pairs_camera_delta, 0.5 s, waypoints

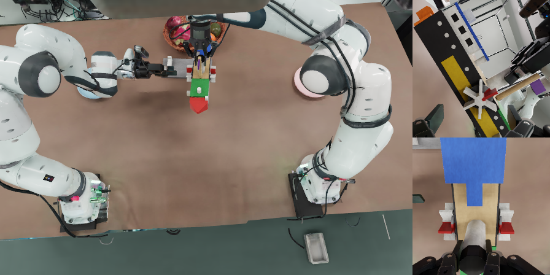R -22 -306 989, 0 67 74, 100 3 -2, 31. L -136 -291 1063, 100 4 -2, -2 5 -100, 83. Camera 1121, -1 -34 -94

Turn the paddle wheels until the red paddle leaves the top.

R: position x=+0 y=+0 z=+0 grip=-31 | L: position x=+5 y=+6 z=-3 rotation rx=+2.1 ry=+1.5 rz=+1.4 grip=-1
